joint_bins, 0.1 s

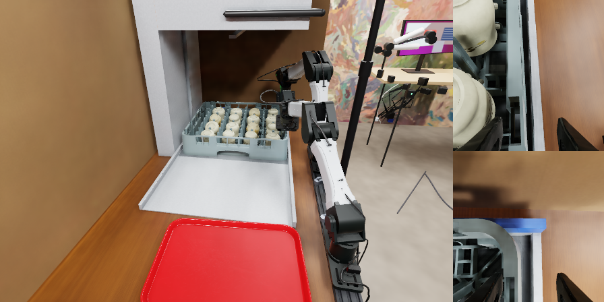R joints -67 108 78 -27 18 17, 150 -700 114, -7 -58 -81, -100 0 8, 40. L joints -73 146 130 -28 15 11, 143 -399 107, -6 -74 -67, -100 3 6, 40. Camera 207 764 624, 17 -85 -49, -98 -19 -2

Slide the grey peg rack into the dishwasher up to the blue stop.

128 123 128 128 127 127 107 128 124 127 128 127 127 109
